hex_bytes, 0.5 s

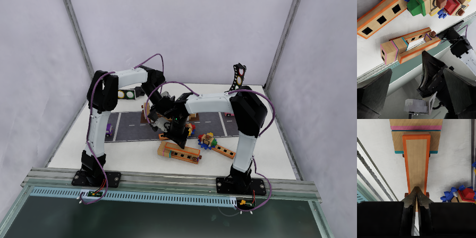R 6 736 599, -16 98 5, 31 0 95, 0. L -61 688 725, 54 77 -35, 83 -56 6, 87. Camera 819, -1 69 73, 100 1 0

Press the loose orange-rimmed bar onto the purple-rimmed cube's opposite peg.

75D7D889D84974380BFFF800800800800800800000
